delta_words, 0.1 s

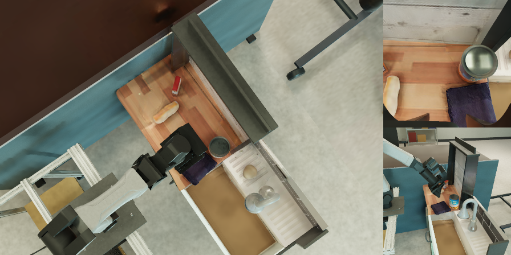R -24 1254 73, 49 79 37, 59 1 -81, 58. Camera 1339, 0 99 11, 100 0 0

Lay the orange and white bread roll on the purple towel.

R left 19 up 10 away 29 tipnear 2 cw 2 tipleft 1 close 1
